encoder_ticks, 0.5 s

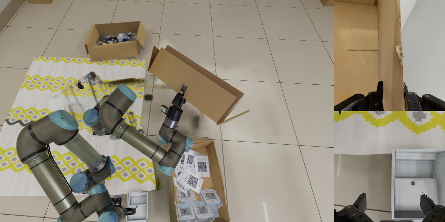R joints 32 -116 139 -113 -90 31, 255 -372 129, 0 0 -100, 100 2 0, 88. L joints 56 -52 68 -290 -41 176, 626 190 563, 38 65 66, -48 -47 74, 30. Camera 513 -247 1218, 2 43 -90, 100 -5 0
2409,728,3631,758,1019,2401,88,2682,1457,2819,-1256,1583,4053,30

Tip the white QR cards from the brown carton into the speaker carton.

2409,728,3631,758,1019,2401,88,2684,1460,2815,-1261,1588,4061,0
